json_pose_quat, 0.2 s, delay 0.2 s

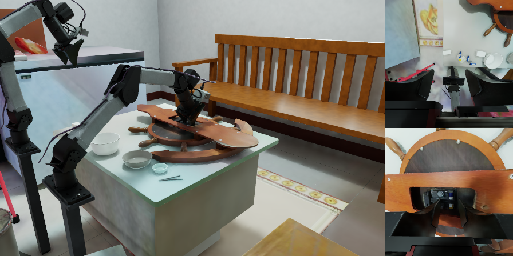R 599 -152 60, 57 16 -81, -1 -98 -20, 46. L 273 283 319, 49 3 -87, 4 -100 -1, 87. Camera -278 -1086 513, 65 67 -35, 72 -69 0
{"right": {"position": [0.599, -0.152, 0.060], "rotation": [0.097, -0.949, 0.036, -0.297], "gripper": 0.046}, "left": {"position": [0.273, 0.283, 0.319], "rotation": [0.008, -0.967, -0.018, -0.255], "gripper": 0.087}}

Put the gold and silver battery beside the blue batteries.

{"right": {"position": [0.584, -0.134, 0.038], "rotation": [0.110, -0.960, 0.031, -0.257], "gripper": 0.031}}
